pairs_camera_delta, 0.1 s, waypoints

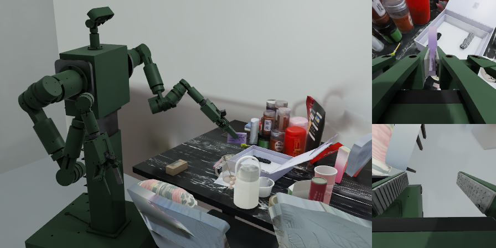R -267 246 1523, 29 93 22, -36 32 -88, 85. L 234 52 1952, 70 69 17, -11 34 -93, 8. Camera 854, 0 -94 -34

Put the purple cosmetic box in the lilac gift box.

L: position x=+17 y=-12 z=-17 rotation rx=+0.1 ry=+4.3 rz=+1.5 grip=-1
